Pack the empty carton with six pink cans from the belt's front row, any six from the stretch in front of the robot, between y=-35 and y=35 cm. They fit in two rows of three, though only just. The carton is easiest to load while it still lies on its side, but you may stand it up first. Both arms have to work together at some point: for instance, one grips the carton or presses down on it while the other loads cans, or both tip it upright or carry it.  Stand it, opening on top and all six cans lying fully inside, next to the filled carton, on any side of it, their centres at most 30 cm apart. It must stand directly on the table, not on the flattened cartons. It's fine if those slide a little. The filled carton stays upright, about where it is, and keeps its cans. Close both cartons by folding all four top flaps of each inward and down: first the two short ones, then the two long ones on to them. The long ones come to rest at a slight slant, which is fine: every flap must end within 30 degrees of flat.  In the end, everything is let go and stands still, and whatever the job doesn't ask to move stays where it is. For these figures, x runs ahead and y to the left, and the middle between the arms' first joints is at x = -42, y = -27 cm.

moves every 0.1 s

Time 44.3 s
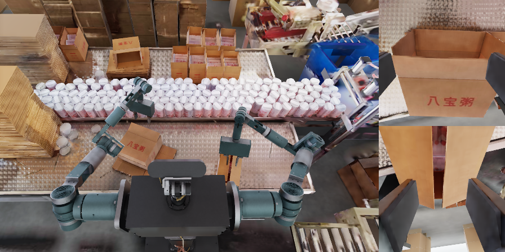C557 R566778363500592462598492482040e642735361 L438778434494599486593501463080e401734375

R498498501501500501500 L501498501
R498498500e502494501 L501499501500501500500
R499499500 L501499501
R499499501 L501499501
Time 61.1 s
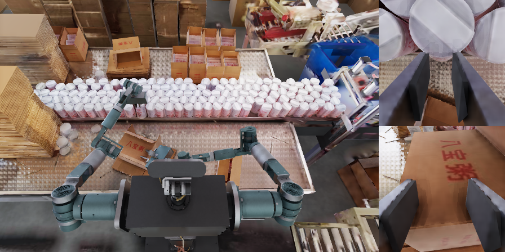C557 R444792384420541544548500588040e584743370 L425787468500597524600500502029e398740373

R501503500 L500500500500500500540
R501503499 L500500500500500500536
R502503499 L500500500500500500522
R502503500
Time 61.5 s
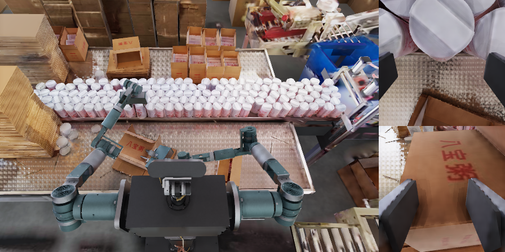C557 R444792384420541544548500588040e584743370 L425787468500597524600500502076e398740373

R501503500
R501503499
R501503499
R501503500
R501503500
R502503499
R502503499
R501503500
R501503500
R501503499
R501503499
R502503500 L500506499501500500491
R502503500 L500512499502500500491
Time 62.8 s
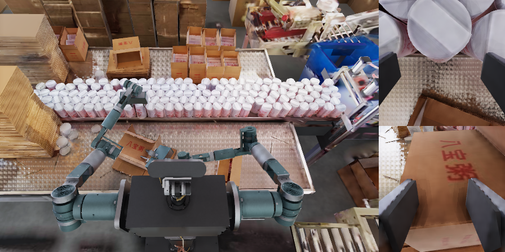C557 R444792384420541544548500588040e584743370 L426788468500597526600500501070e398741372

R501503499 L499515498503500500500
R501503499 L498515498503500501500
R501503500 L499515498502500501500
R501503500 L500510498
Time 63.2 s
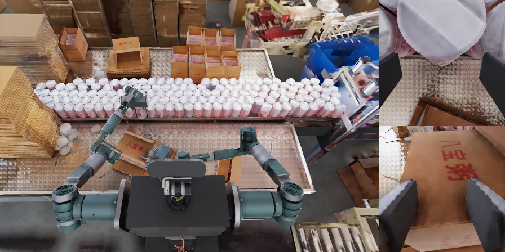C557 R444792384420541544548500588040e584743370 L425794467499596529600500502068e396746369

R501503499 L499509500
R502503499 L499510503
R502503500 L500507507
R501503500 L500503512
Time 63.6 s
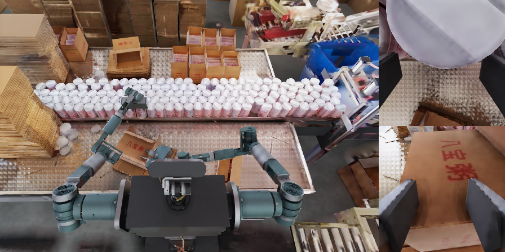C557 R444792384420541544548500588040e584743370 L425798470499596529600501502068e397746369

R501503499 L499501514
R501503500 L500500511e500488506
R501503500 L500500510e500487506
R502503499 L499499513
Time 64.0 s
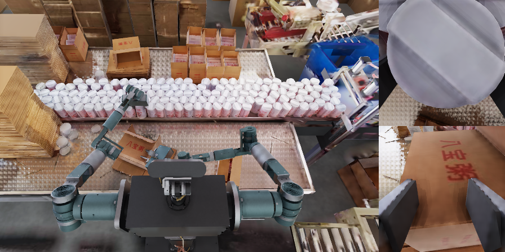C557 R444792384420541544548500588040e584743370 L425799475499596529600501502068e398740373

R502503499 L500499514
R501503500 L500499511
R501503500 L500499505
R502503500
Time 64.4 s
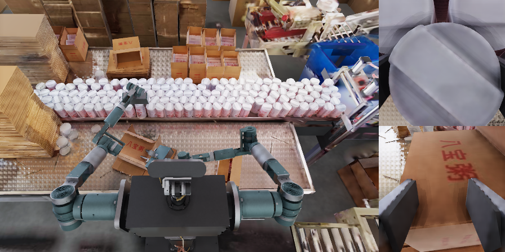C557 R444792384420541544548500588040e584743370 L424799478499596529600501502068e401734375

R501503499 L500500500501500500460
R501503499 L500500500501500500460
R501503499 L500500500500500500460
R502503500 L500500500500500500460
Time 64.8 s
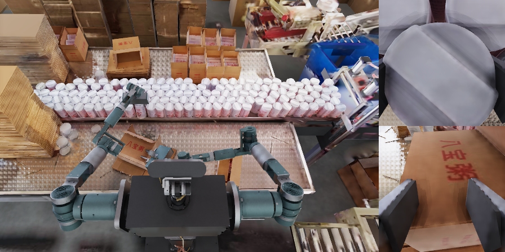C557 R444792384420541544548500587040e584743370 L425799478499596529600501502062e401734375

R502503500 L500500500500500500460
R501503499 L500488499
R501503499 L500475499
R501503500 L500471500
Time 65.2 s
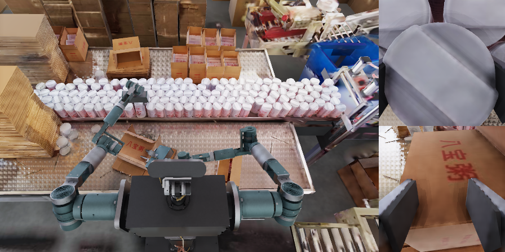C557 R444792384420541544548500587040e584743370 L425793477499596528600501502062e401733375

R501503500 L500472499
R501503499 L500483500
R502503499 L500495501
R502503500
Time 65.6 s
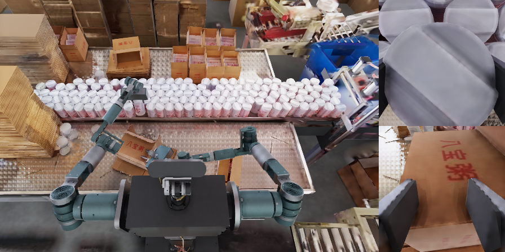C557 R444792384420541544548500587040e584743370 L425787477499596529600501502062e400732376

R501503500
R501503499
R501503499
R501503500
R501503500
R501503500 L500497499e498502499
R502503500 L500488496501500500490e494505498
R502503499 L501478491503499501490e490509497
R501503499 L500472485503499501490e487510496
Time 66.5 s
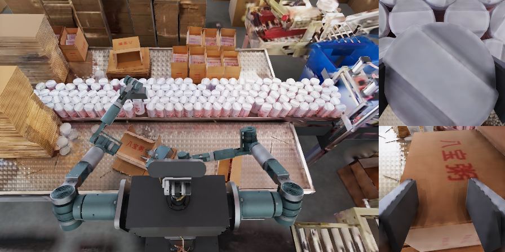C557 R444792384420541544548500588040e584743370 L425780474498595531600501503062e397734375

R501503500 L500468480503499501490e486510496
R501503500 L499468478503499502490e486509496
R501503499 L499472477503499502490e487508496
R501503499 L498480480503499501490e489507496
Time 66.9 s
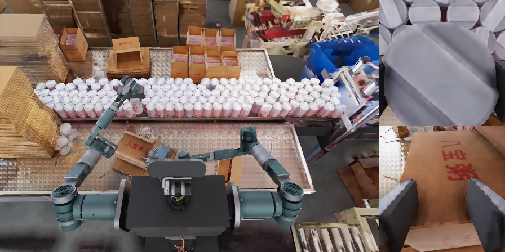C557 R444792384420541544548500588040e584743370 L425767465495594535600504505062e392738373

R502503500 L499488487e493505497
R502503500 L500496495e498501499
R501503499
R501503499
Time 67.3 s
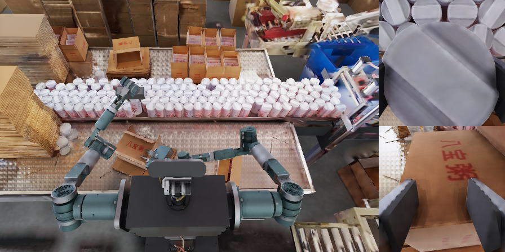C557 R444792384420541544548500588040e584743370 L425765463495593536600504505062e389740372

R502503500
R501503499
R501503499
R501503500
R501503500
R502503499
R502503499 L501512499501499501490e497507497
R501503499 L507540495505498502490e489526487
R501503500 L519572484509500502490e481545473
R501503500 L530589466508503499490e477552464
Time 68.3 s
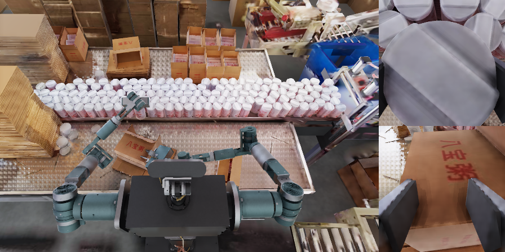C557 R444792384420541544548500588040e584743370 L431785459493589546600504506062e385750365

R501503500 L536584454504505496490e479546463
R501503499 L527559460501504497490e487530473
R502503499 L510525481e495512489
R502503500 L502505496
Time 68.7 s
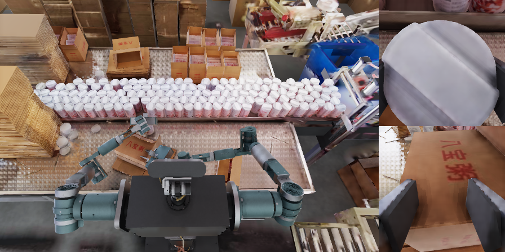C557 R444792384420541544548500588040e584743370 L440805447498588548600501502062e380762355

R501503500
R501503499
R501503499
R501503500
R502503500
R502503500
R501503499
R501503499 L500502500
R501503500 L500504500
R501503500 L500505500
R502503499 L500503500
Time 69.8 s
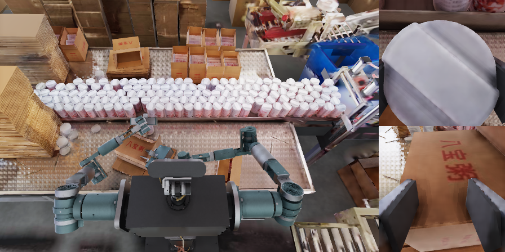C557 R444792384420541544548500588040e584743370 L440806447498588548600501502062e380763355

R502503499 L500503499e506507495
R501503500 L500504500e507509494
R501503500 L501504499
R501503499 L500503499
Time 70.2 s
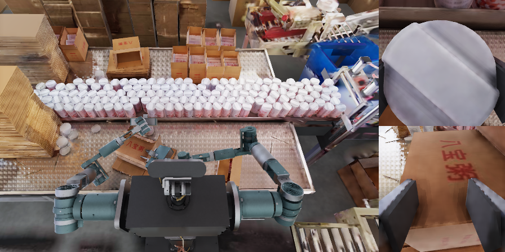C557 R444792384420541544548500588040e584743370 L440808447498588548600501502062e381765353

R501503500 L500503500
R501503500 L500502500
R502503499 L500502500
R502503499 L500503500
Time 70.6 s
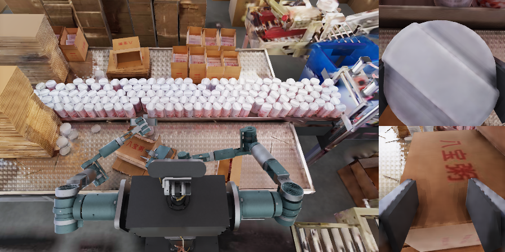C557 R444792384420541544548500588040e584743370 L440809447498588548600501502062e381765353

R501503500 L500503500e505505497
R501503500 L500502500e505505497
R501503499 L501503499
R501503499 L501502500
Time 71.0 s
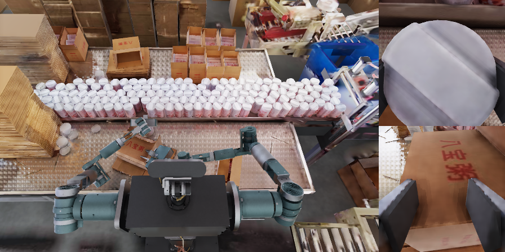C557 R444792384420541544548500587040e584743370 L440810447498588548600501502062e382766352

R502503500
R502503500
R501503499 L500500500500501500517
R501503499 L500500500500501500517
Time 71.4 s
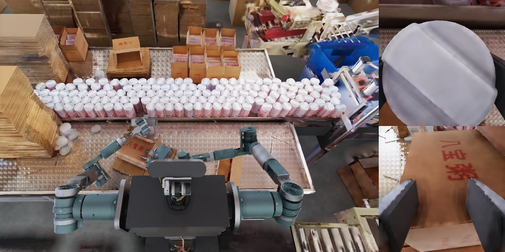C557 R444792384420541544548500588040e584743370 L440809447499587549600501501073e383766352

R501503500 L500500500500500500511
R501503500
R501503499
R501503499
R502503500 L500501499494500500500
R502503500 L500502499489500500500
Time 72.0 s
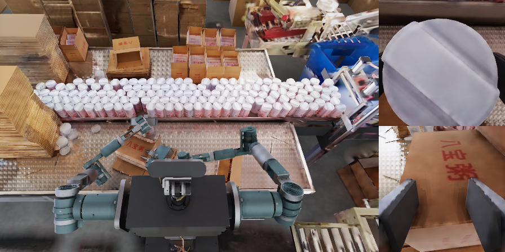C557 R444792384420541544548500588040e584743370 L440810447499590543600501501079e384764354

R501503499 L500500501487500500500
R501503499 L500500500486500500500
R501503500 L500499501488500500500
R501503500 L501499501488500500500
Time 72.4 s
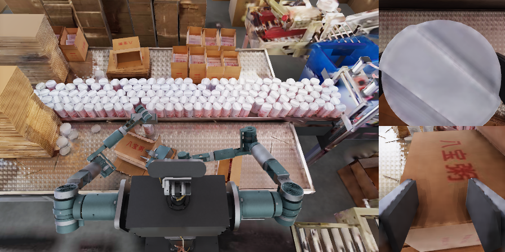C557 R444792384420541544548500588040e584743370 L440811446499597524600501501079e389758361

R502503499 L501498501494500500500
R502503499 L501498502
R501503500
R501503500
R501503500
R501503499
R502503499
R501503499
R501503500 L499502498
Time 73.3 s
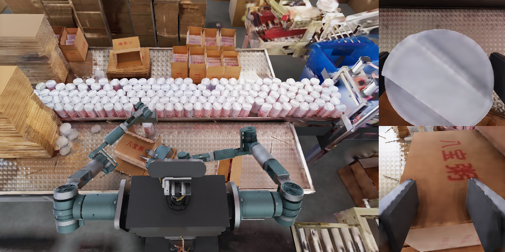C557 R444792384420541544548500588040e584743370 L440810447499598521600500501079e391755363

R502503500 L499504497
R501503499 L500503498
R501503499
R502503500 L500500500500499500460
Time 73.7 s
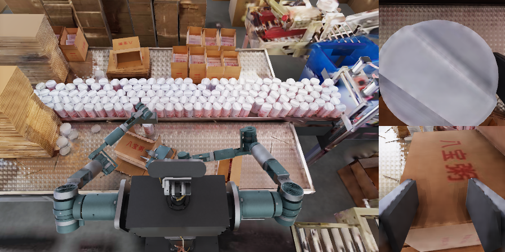C557 R444792384420541544548500588040e584743370 L440811446499598521600500501070e391756363

R501503500 L500500500500499500460
R501503499 L500500500500500500460
R502503499 L500500500500500500460
R501503500 L500501500500500500460
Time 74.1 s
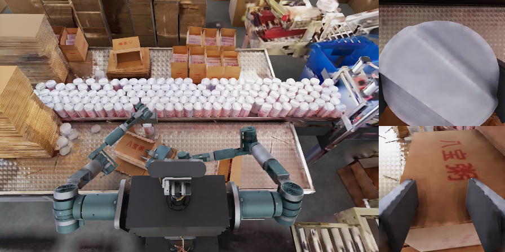C557 R444792384420541544548500588040e584743370 L440811446499598521600500502062e391756363

R501503500
R501503499
R502503500 L500487500
R502503500 L500474500
R501503499 L502467497500502500490
R501503499 L503465493500504500490
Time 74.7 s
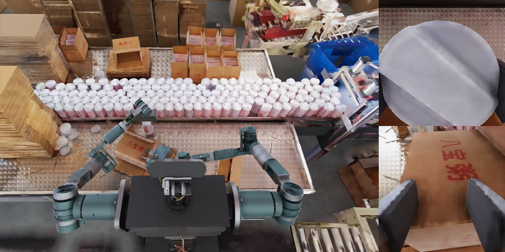C557 R444792384420541544548500588040e584743370 L441801444499598520600501500062e391754364

R501503500 L505471485501507500490
R501503500 L506480479501509500490
R502503500 L504491487500505499490
R502503499 L501498498
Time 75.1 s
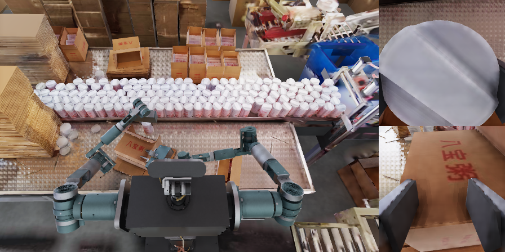C557 R444792384420541544548500588040e584743370 L442794438501598520600500491062e388754364

R501503499
R501503500
R501503500
R501503499
R502503499
R502503500
R501503500 L496503499500503500490e495501499
R501503499 L487510497500510500490e483504494
R501503499 L477517494500516500490e472507489
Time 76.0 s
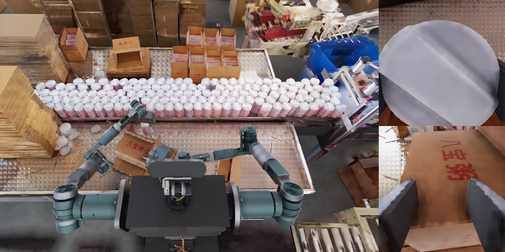C557 R444792384420541544548500588040e584743370 L439797437504598519598500480062e384755362

R501503500 L471520492500518501490e467507486
R501503500 L473518491500517501490e468505486
R502503500 L481511493500511500490e478503490
R502503499 L491504497500504500490e491502495
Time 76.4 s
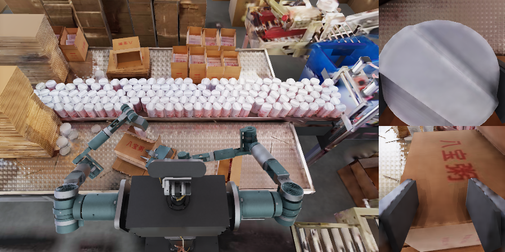C557 R444792384420541544548500588040e584743370 L430803434508598518592500461062e373757357

R501503499 L498501500
R501503500
R501503500
R501503499
R502503500
R501503500
R501503499
R502503499
R502503500 L498503495
R501503500 L497506491
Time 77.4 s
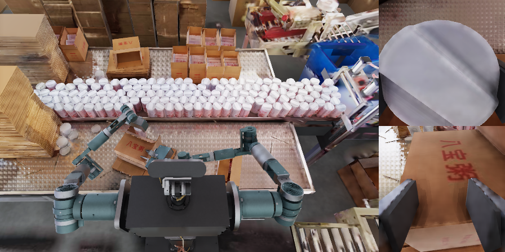C557 R444792384420541544548500588040e584743370 L430803433508598518592500460062e372758356

R501503499 L495506489
R501503500 L494505488
R501503500 L494502487
R502503499 L495502487
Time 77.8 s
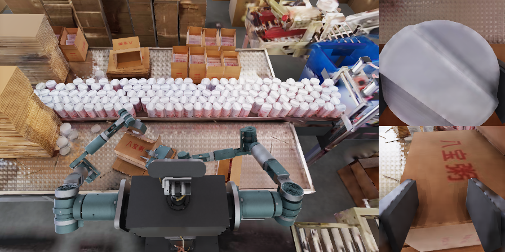C557 R444792384420541544548500588040e584743370 L428804428508598519592500460062e369760353

R502503500 L494501487
R501503500 L494501488
R501503499 L496501493
R501503499 L499501498
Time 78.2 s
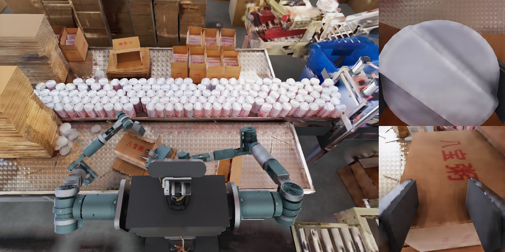C557 R444792384420541544548500588040e584743370 L426804425509598519592500460062e366761350

R501503500 L500501500500500500514
R501503499 L500500500500500500511
R502503500 L500500499500500500506
R502503500
